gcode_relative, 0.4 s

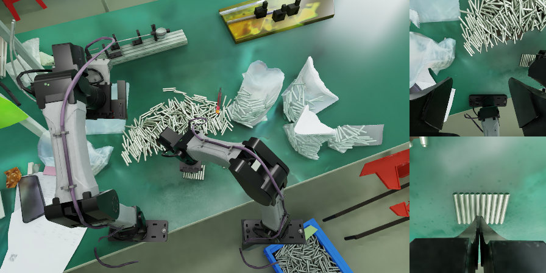R 213 50 28, 24 -4 -97, -9 -100 2, 0. L 280 274 310, 48 -1 -88, -1 -100 1, 87. Camera -105 -15 913, 46 2 -89, 1 -100 -2

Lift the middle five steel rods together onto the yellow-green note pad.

T1 G91 G1 X-0.4 Y-1.1 Z0.1 A0.1 B0.3 C-0.1 S0.0
